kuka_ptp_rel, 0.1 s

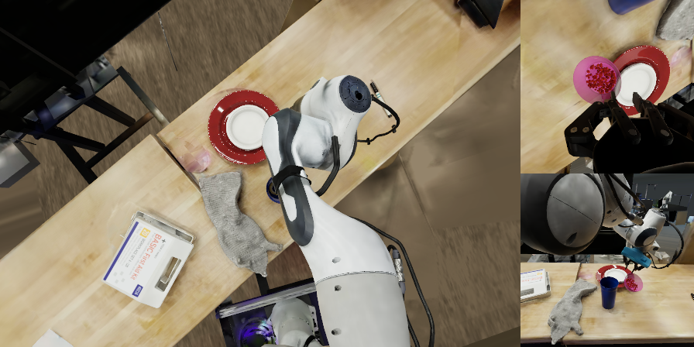R joints -32 16 15 -105 17 125 -18, 632 -153 131, 17 26 -95, 15 95 28, 38. Camera 459 -26 897, 7 -3 -100, -30 -95 0

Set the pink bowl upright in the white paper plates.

PTP_REL {A1 0.13, A2 -0.05, A3 -0.05, A4 -0.05, A5 -0.15, A6 0.19, A7 0.28}
GRIP(37.6)
